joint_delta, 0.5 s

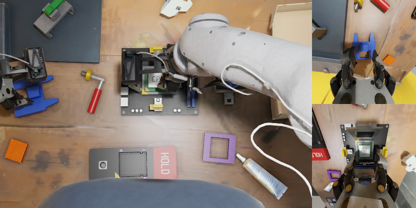R joints 21 -92 -64 -76 4 -25 9, 424 -4 78, -2 34 -94, 100 7 1, 54. L joints -28 -43 74 -96 23 -21 -2, 367 307 79, 10 -33 -94, -95 -30 0, 47. Camera 197 -6 1036, 16 1 -99, 6 -100 0

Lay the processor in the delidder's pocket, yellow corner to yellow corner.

R466492495525496511496499 L504503503502504502503501
